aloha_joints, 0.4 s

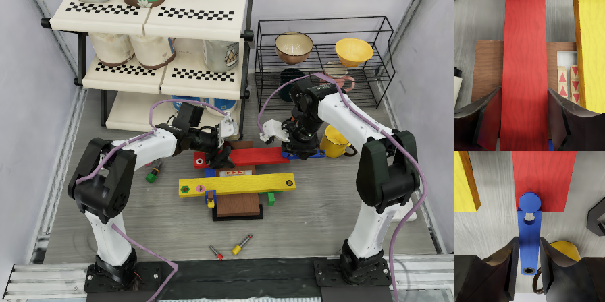R joints 17 105 85 -68 -11 -75, 326 -200 104, -1 22 -98, 100 4 0, 24. L joints -28 105 65 -9 48 41, 328 8 91, 4 -86 -50, -100 -5 0, 50. Camera -193 21 953, 53 0 -85, -2 -100 -1
[-0.486, 1.832, 1.127, -0.150, 0.839, 0.713, 0.48, 0.298, 1.827, 1.487, -1.185, -0.195, -1.302, 0.23]

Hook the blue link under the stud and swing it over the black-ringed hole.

[-0.489, 1.845, 1.115, -0.158, 0.823, 0.711, 0.08, 0.347, 1.851, 1.512, -1.176, -0.205, -1.254, 0.00]
